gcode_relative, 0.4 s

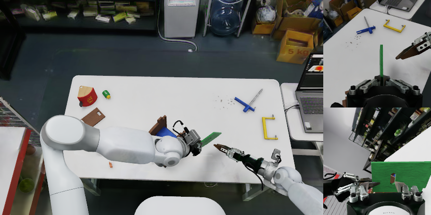R 447 -219 227, 50 85 -17, 35 -38 -86, 62. L 463 -151 218, 40 -48 -78, -83 -55 -9, 6. Camera 48 -13 1338, 46 3 -89, 3 -100 -2

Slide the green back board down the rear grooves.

T1 G91 G1 X-0.4 Y-0.1 Z-0.3 A0.0 B0.0 C0.0 S63.0
T2 G91 G1 X8.2 Y11.1 Z40.7 A2.6 B0.9 C-5.9 S0.0
